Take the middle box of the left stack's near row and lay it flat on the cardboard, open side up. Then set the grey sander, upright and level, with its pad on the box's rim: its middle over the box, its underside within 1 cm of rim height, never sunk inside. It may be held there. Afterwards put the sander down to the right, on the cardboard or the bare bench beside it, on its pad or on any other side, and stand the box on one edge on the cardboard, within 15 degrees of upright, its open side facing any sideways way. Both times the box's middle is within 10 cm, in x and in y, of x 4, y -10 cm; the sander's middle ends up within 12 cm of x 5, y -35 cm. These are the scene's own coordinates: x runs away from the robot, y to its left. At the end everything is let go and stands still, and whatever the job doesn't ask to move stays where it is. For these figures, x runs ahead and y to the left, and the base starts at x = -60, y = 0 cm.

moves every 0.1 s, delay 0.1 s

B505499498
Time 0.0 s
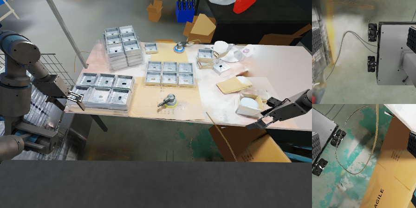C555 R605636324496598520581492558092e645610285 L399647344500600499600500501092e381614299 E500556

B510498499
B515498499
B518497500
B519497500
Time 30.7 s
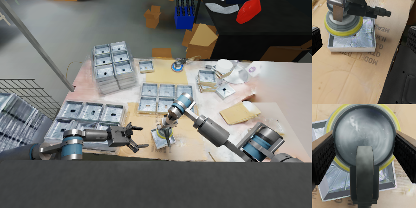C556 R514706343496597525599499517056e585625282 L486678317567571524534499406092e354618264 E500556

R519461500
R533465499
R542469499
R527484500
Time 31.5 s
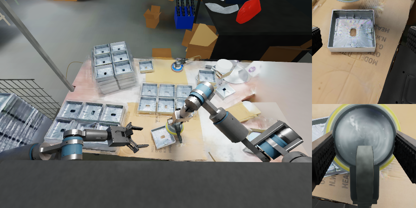C556 R529689343496597525599499517056e598625282 L486678317567571524534499406092e354618264 E500556

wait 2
R508507501e507502497
R531523503499500501490e527507486
R559540502e549511472
R582549499e562509461
R590546494e564503456
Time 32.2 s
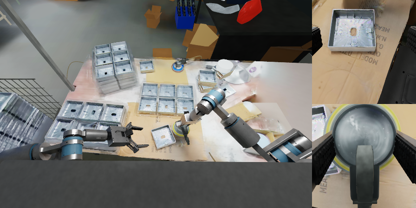C556 R550704344494597524598501518056e612627273 L486678317567571524534499406092e354618265 E500556

R581535492e554498460
R555521493501501498490e534496473
R523508496e514498489
R503501499
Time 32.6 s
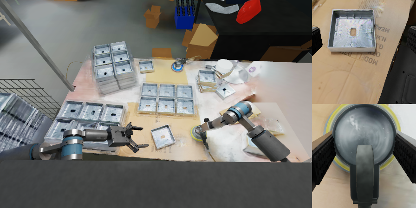C556 R574714341497597525599499517056e629627262 L486678318567571524534499406092e354618265 E500556

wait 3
R500501500
hold
R500502500
R500503500
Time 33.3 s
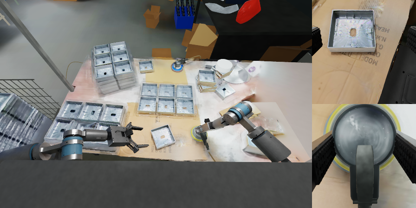C556 R574714341497597525599499517056e629627261 L486678318567571524534499406092e354618264 E500556

R500502500
R500502500
R499503500
R500503500
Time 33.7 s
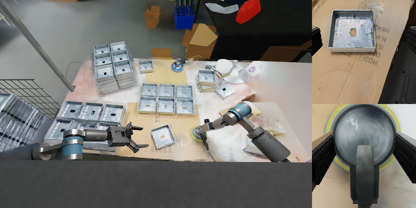C556 R573716341496597525599499517056e629627261 L486678318567571524534499406092e354618264 E500556

R500502500
R500500500
R500500500
hold
R500500500
R500499499
hold
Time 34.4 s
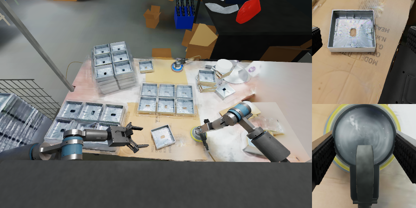C556 R573716341496597525598499517056e629628261 L486678318567571524534499406092e354618264 E500556

hold
hold
hold
R501499500500500500538
R500499500500500500538
